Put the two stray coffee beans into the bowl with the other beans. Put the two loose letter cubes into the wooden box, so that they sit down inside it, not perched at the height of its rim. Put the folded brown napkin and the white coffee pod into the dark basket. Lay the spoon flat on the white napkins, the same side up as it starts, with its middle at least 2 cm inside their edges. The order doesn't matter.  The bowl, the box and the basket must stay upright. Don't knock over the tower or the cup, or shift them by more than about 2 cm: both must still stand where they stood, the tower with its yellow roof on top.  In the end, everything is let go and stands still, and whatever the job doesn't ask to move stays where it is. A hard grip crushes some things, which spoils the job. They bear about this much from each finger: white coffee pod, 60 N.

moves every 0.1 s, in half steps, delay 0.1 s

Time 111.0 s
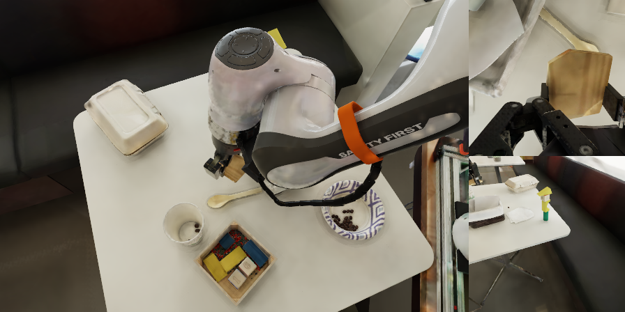C564 R500650320490599504448499414058e606529295

R677554556516416508490
R643590553512430508490
R592598531508456506490
R554592513504474504490
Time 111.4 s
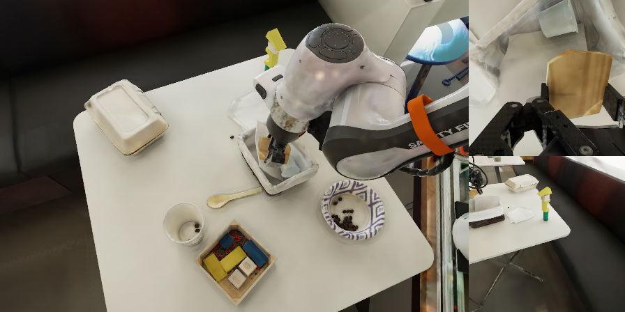C564 R523657330485599508486506401058e618522294

R526574502500486502490
R512560498500490502490
R512542500500492502490
R516532500502492502490
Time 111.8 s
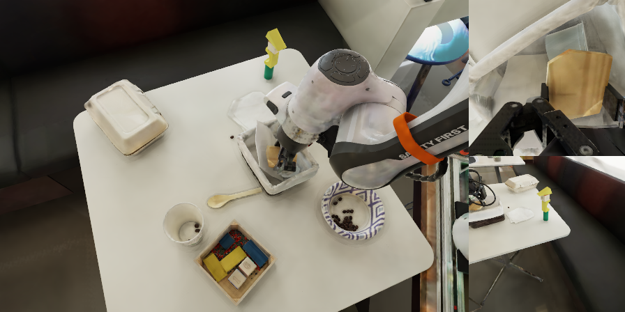C564 R527669330484598507492506401058e614525297

R516516502502492502490
R514508502502494502490
R514502502502494502490
R514498502502494502490
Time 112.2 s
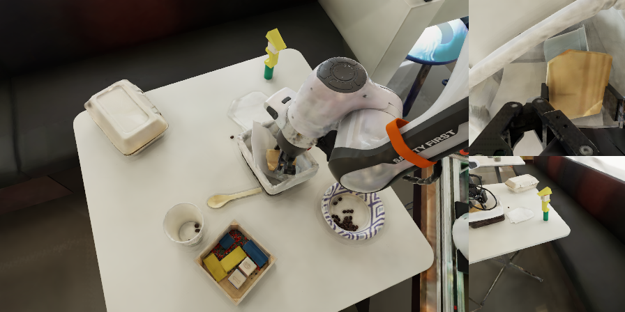C564 R527672330484598507493506400058e612526299

R514498502502494502514
R514498502502494502508
R514498502502494502508
R510496502
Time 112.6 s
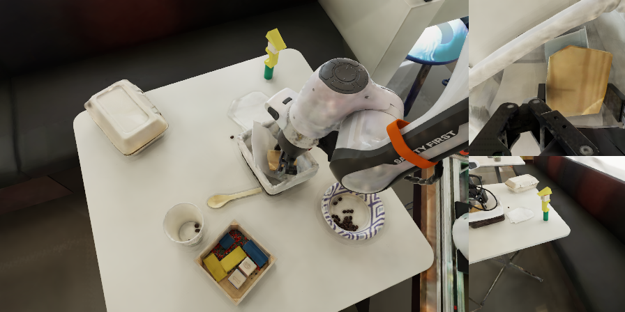C564 R528672330483598507494506400064e612526299

R508494502
R504492502
R502492502
R502496500
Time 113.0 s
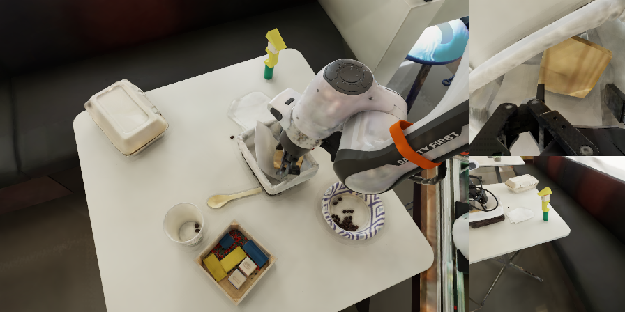C564 R529672330482598508496507400065e612526299

hold
hold
hold
hold
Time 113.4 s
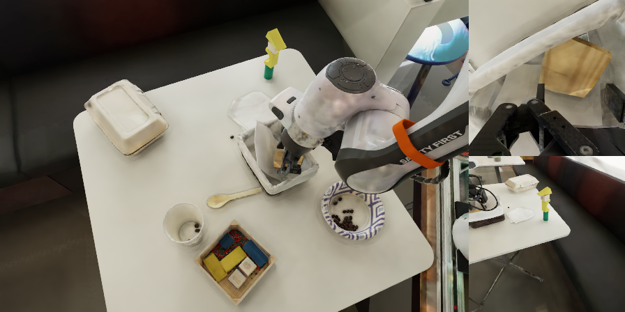C564 R529671330482598508496507400065e613525298

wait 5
R500490498
R504480496
R504460498
R506442498
R490420498500496494494
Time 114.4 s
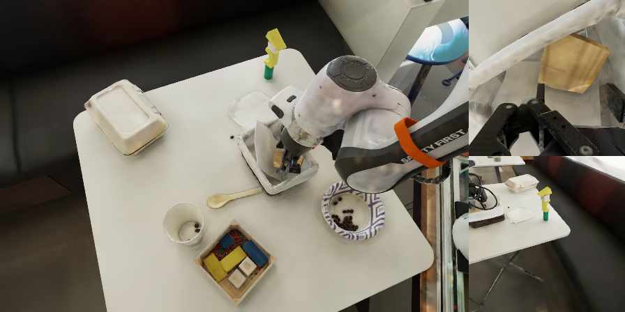C564 R529669330482598508495507400065e614525297

R474406498500492490494
R430412481498482486482
R390426465496476484487
R367470439494470480480
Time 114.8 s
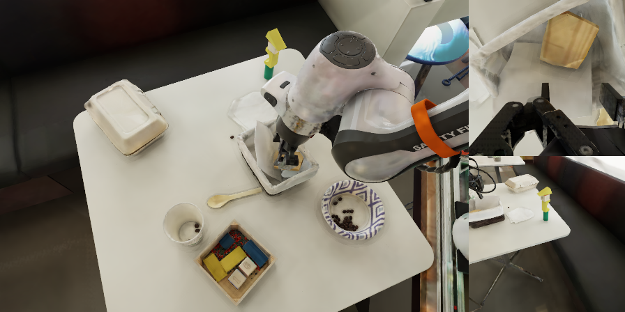C564 R524657329485599507501507400052e619522294

R357512419494466478490
R377566417494468476492
R399604427494470478500
R432620457498478482500
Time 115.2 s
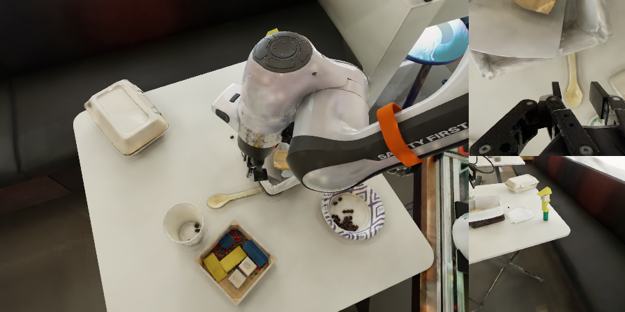C564 R507655315492600501517503401037e610527295

R456618482500484486500
R472592502502490490500
R476566512504494496500
R476536514506496498500
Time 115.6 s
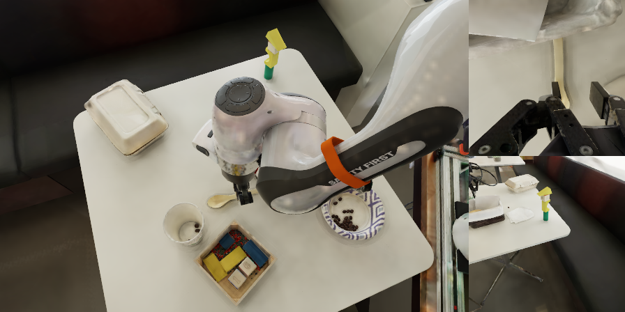C564 R503671310499600497524498403037e598535299

R480518516506496500500
R482508516506496500500
R484506514506496500500
R486506514506498500500
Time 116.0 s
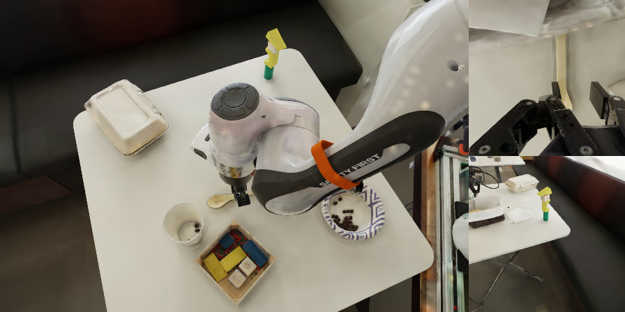C564 R502673310500600497525497403037e595537300

R488508514506498500500
R490508510506498500500
R494508506
R496506502
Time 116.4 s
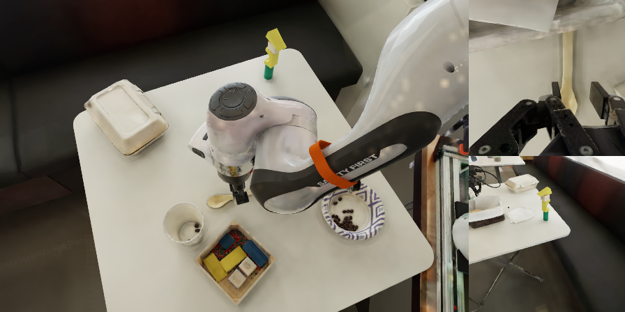C564 R501673311499600499526499404037e595538300

R496502500
hold
hold
hold
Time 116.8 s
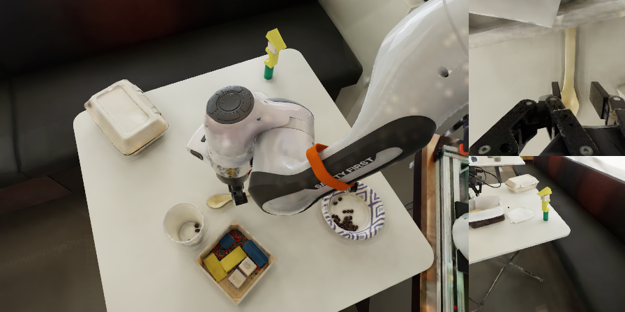C564 R500674311500600500527500404037e594538300

hold
hold
hold
R500516498
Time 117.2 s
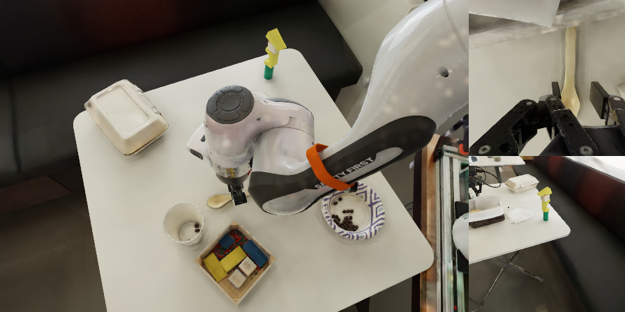C564 R500674312499600500526500403037e594539300

R496530498500498500500
R498548498
R498558498
R498556498
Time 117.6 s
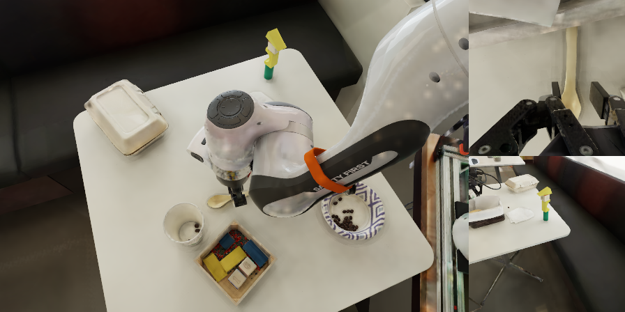C564 R500677311499600500526500404037e592540300

R496548500
R498536500
R500524500
R500514500
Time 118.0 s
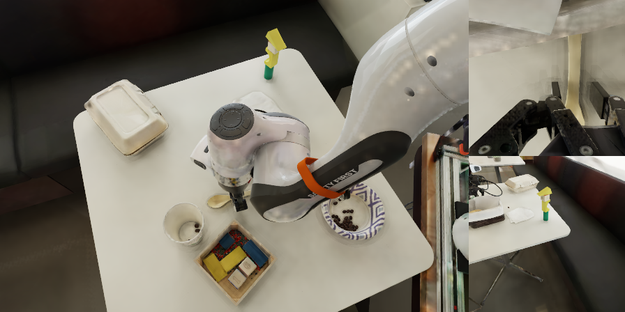C564 R501685311500600500527500404037e589543301

R498506500
hold
hold
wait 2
R498500500500498500463
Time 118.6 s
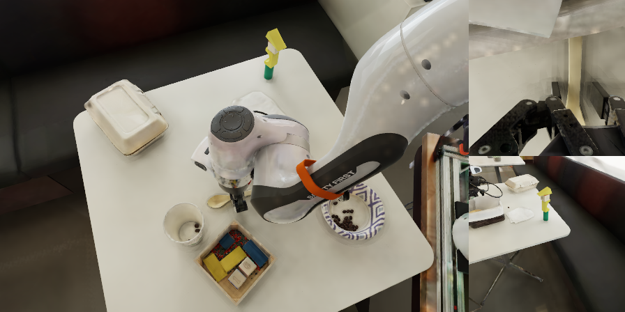C564 R501686311499600500527500404037e589544301

R500502500500498500463
R500502500500498500465
R500502500500498500476
R500502500500500500485
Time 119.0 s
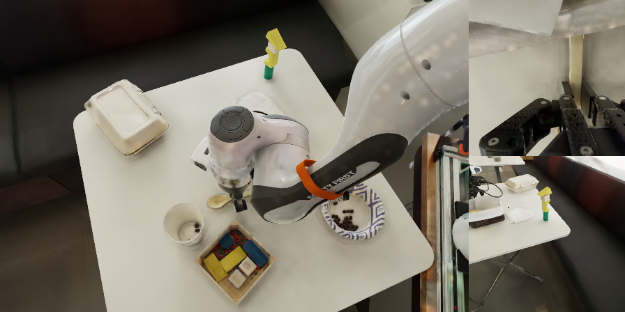C564 R500686311499600500527500404015e589544301

R500502500500500500485
R500502500500500500485
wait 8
R496494498
R492486494
R478470490
R464456488
R448424495500508498490
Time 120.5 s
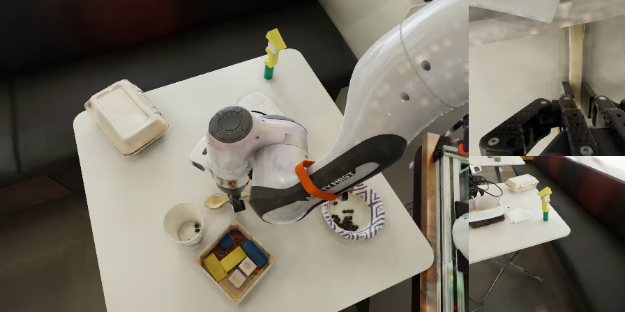C564 R498685311498600501528501404015e588544301

R436398503498514496490
R444374533498520496490
R459358558496526496490
R489362592494530496490
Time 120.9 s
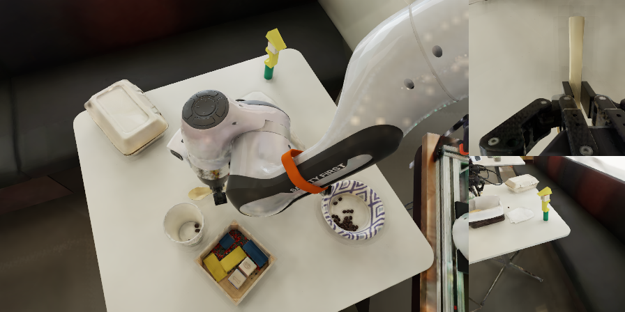C564 R488673314498600503522503403015e589544300

R513372616494534496490
R537398634494536496490
R551420637492536496490
R563448635492536496490
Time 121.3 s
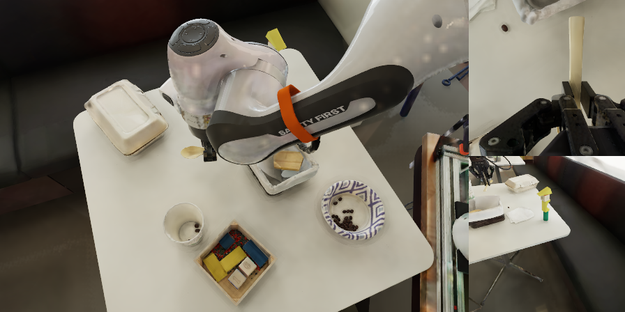C564 R488657333498600504507504400015e593541303

R569466633490536496490
R575490627490536498490
R579508621490534498490
R579540607490532498490
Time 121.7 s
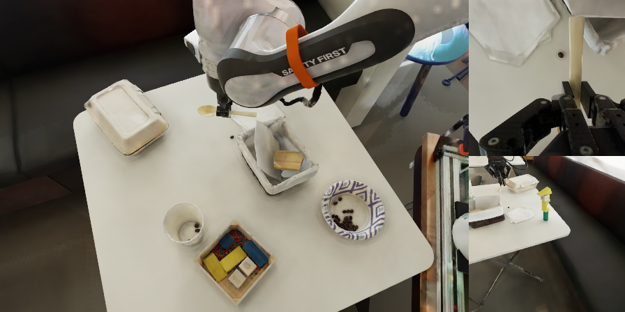C564 R497654358500600504489504401015e596540309

R579568597492532500490
R567596571492528502490
R557612553492526502490
R538610526492520504490
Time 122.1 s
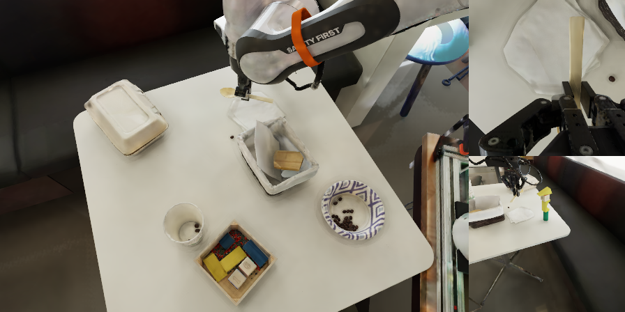C564 R509664376502600504475504403015e596544316

R524598510494518504490
R510572496494512504490
R504550490494508504490
R504528486494506504490
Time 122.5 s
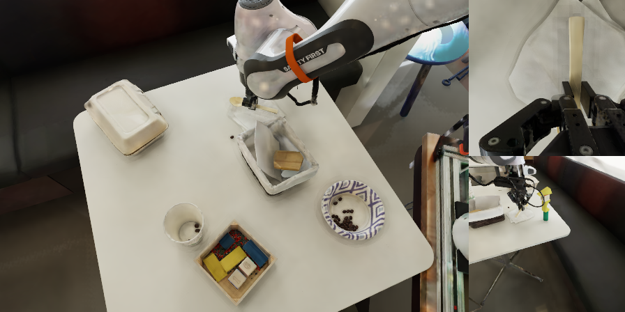C564 R514681379503600503469504405015e593550320

R506514484494506504490
R504500484494506504490
R504496484494506504490
R504496484494506504514
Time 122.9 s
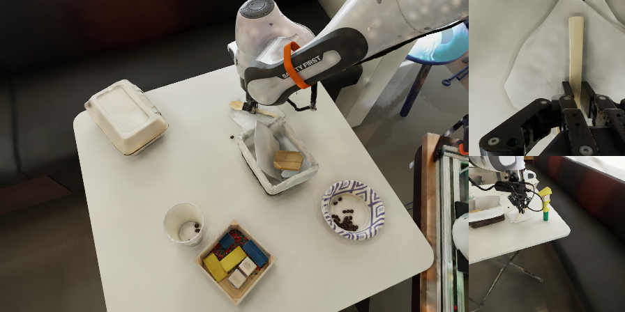C564 R514685379502600503469504405015e592552321

R504496484494506504514
R506496484494506504514
R504494484494506504506
R504492488496504504500
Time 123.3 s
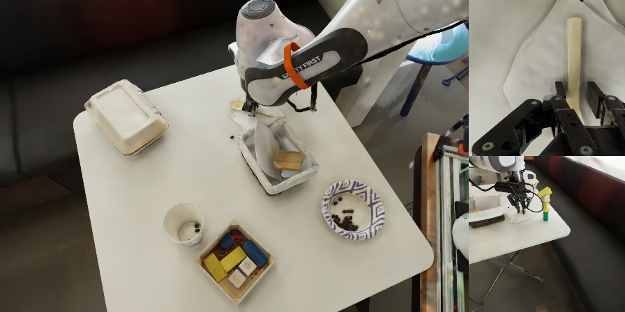C564 R514685379502600502468503405029e592552321

R506492490
R506492490
R506492492
R504492496
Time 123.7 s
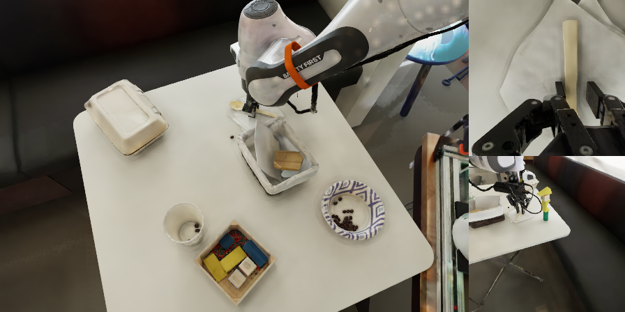C564 R514685377501600501466501406029e592552321

R500492500
R500494502
hold
hold
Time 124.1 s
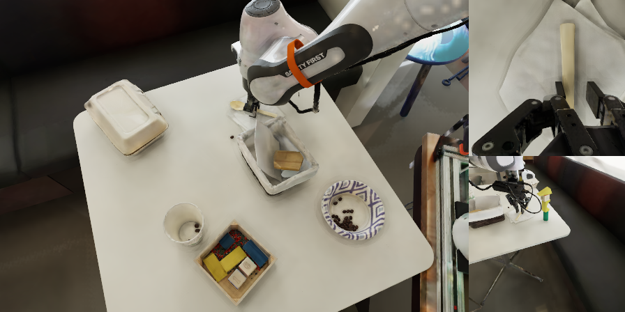C564 R515684377500600501466501406029e593551321

hold
hold
hold
hold
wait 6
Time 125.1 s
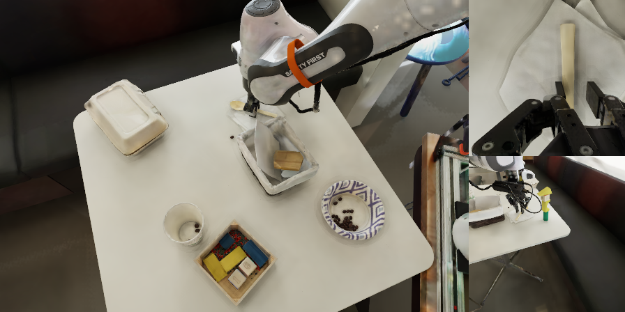C564 R515684377500600501466501406029e593550321

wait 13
R498490502
R498480502
R490462498498510498500
R482446492498518498500
R458444464494542494495
R435446437492564492495
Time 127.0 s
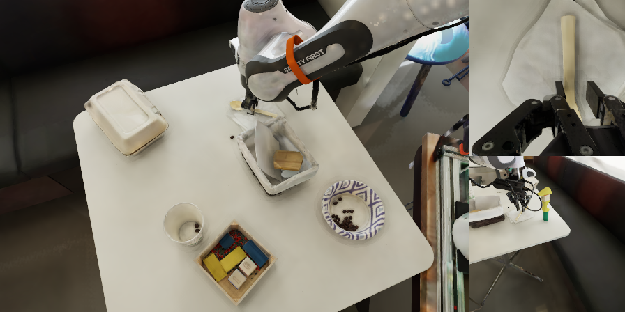C564 R513681378500600501463501407029e593550320

R421462409492576488495
R417476397492582486500
R435506409494566488500
R453530426498548490500
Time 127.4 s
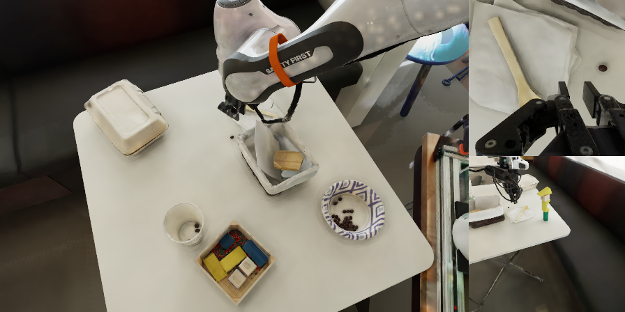C564 R501675365502600496434498425023e589551315

R480546460498530492500
R496550484500520492500
R500538498500514496500
R498528504500512498500
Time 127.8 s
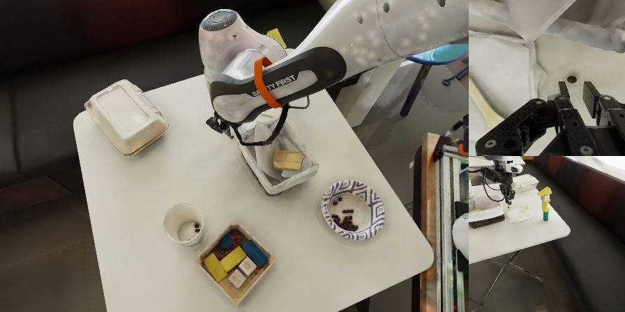C564 R498681358505600494425500434023e585555313

R498512498500510500500
R500504494502508500500
R500498494502508500500
R500496494502508500500
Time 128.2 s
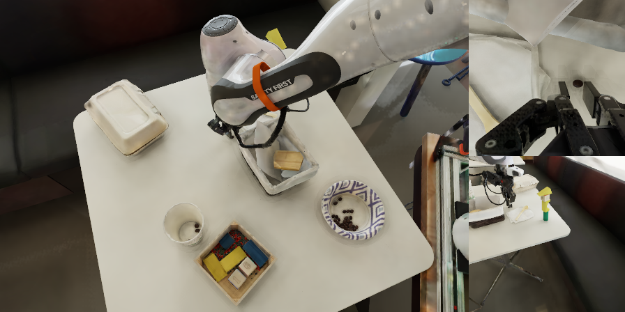C564 R498684358505600494424500435023e584556313

R502498494502508498500
R502498494500508498500
R502498494500508498500
R502498494500506498500
R502498494
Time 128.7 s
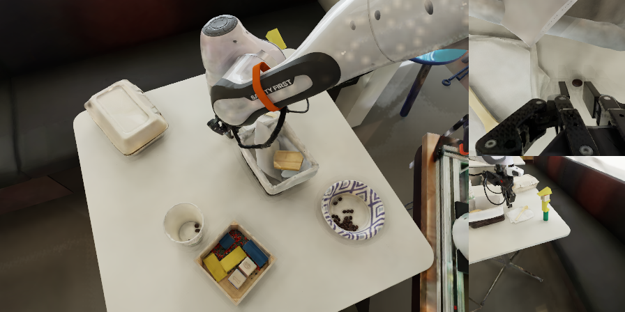C564 R498684358505600494423500436023e584556313

R502498494
R504498496
R506498498
R506498500
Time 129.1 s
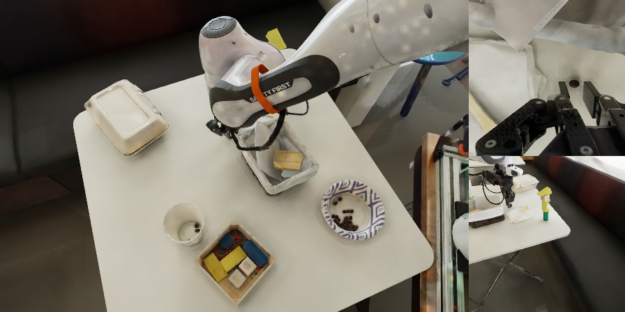C564 R498684358505600495422501437023e583556312

R506498498
R504498498
R504498498
hold
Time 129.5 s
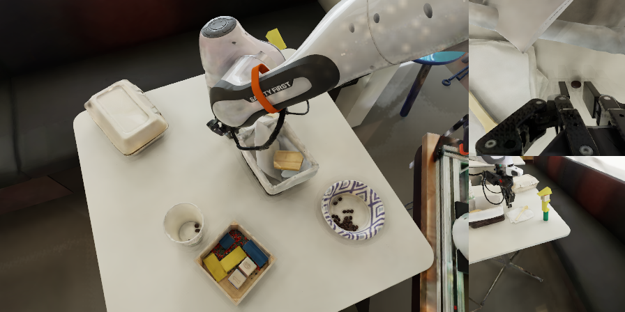C564 R498684358506600494422501437023e583556312

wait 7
R498498498
R494500496
R492504496
R492508494
R492510494
R492514494
R492518496
R492520496
R492520498
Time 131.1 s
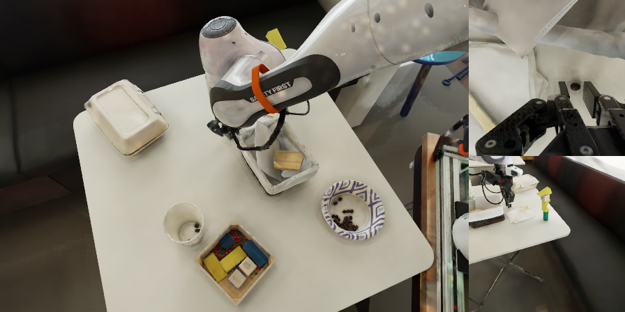C564 R499684357506600494422501437023e584556312

R490520498
R488522498
R488522498
R488524498
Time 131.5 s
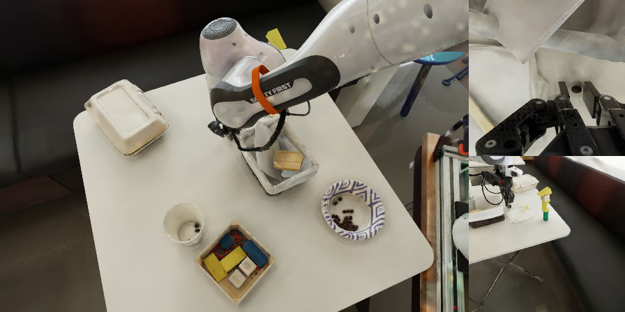C564 R499685357507600494422501437023e583556312

R490526498
R490528498
R490526498
R488524500502500504477
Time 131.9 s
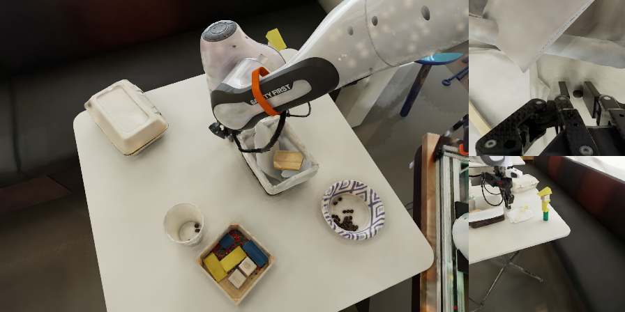C564 R500686356507599493422502437023e583557312

R486524500502500504477
R488524500502500504480
R488524502502500504490
R488524502502500504491
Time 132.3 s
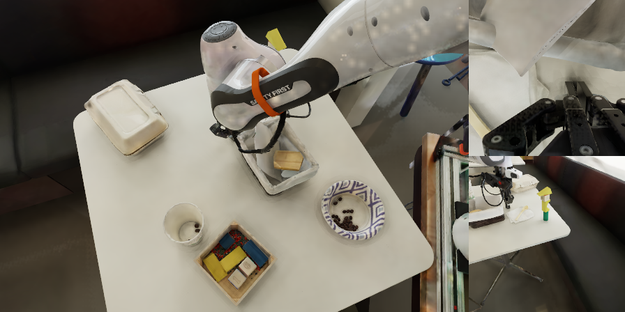C564 R500686356507599493422501437009e583557312

R488524502502500504491
R488524502502500504491
R488524502
R488524502
R488524502
R488524502
R488524502
R488524502
R488524502
R490520502
R500500500500500500491
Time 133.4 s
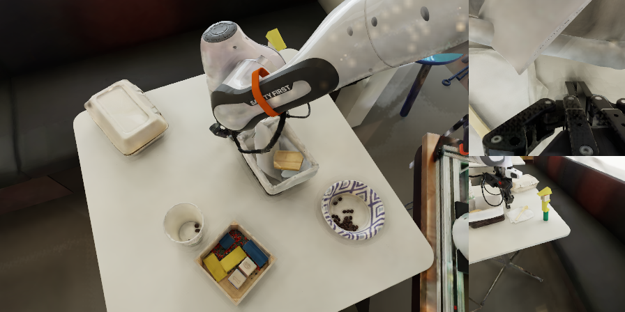C564 R499686356507600493422501437009e583557312

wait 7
R502488500
R504478498
R502454500
R500432502
R502386500498496498491
R506348500498494496491
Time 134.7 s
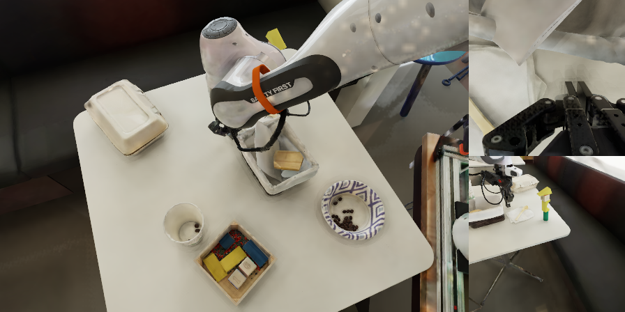C564 R498682356506600493422500437009e585555311

R522314486498490496491
R540294474498486496491
R575314445498484494491
R607342421500482492491
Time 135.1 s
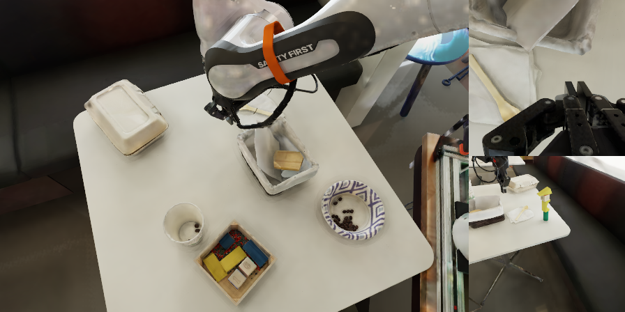C564 R499658354506599491424499435009e592544308

R635398399500482492491
R653440388502480492491
R665478386502480492491
R667500392502478494491
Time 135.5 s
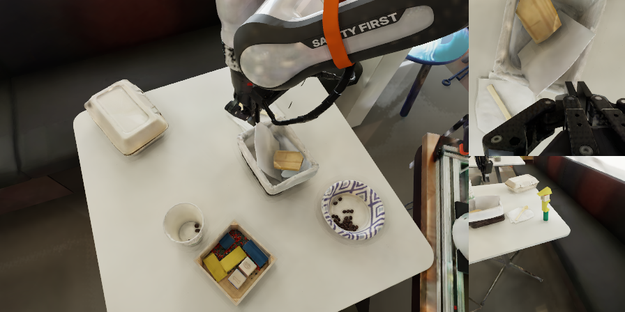C564 R514643339510599488428499430009e606530300

R663518398502478496491
R659528404504478498491
R653538408504480500491
R649544413504480502491
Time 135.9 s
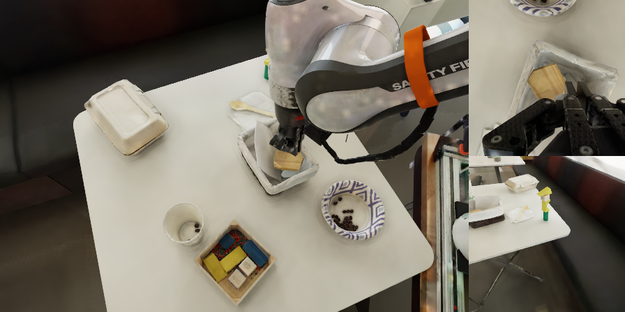C564 R536648323515598487434500425009e621521292

R645556419504480502491
R641564421502482502491
R629578429502484502491
R617588435500484504491
